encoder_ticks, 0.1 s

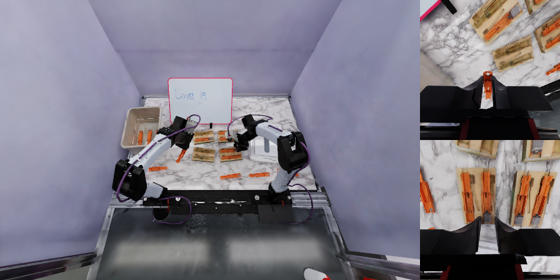R joints 20 102 66 -44 -32 -74, 295 -131 43, -6 55 -83, 99 11 -1, 35. L joints -24 79 58 -40 4 5, 277 174 114, 40 -26 -88, -51 -86 2, 22. Camera -169 40 957, 49 0 -87, -1 -100 0
2273,3213,2793,1547,1680,1205,35,1774,2944,2707,1590,2098,2102,22

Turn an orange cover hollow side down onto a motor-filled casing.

2271,3193,2847,1467,1671,1210,39,1742,2812,2593,1758,2257,2350,0
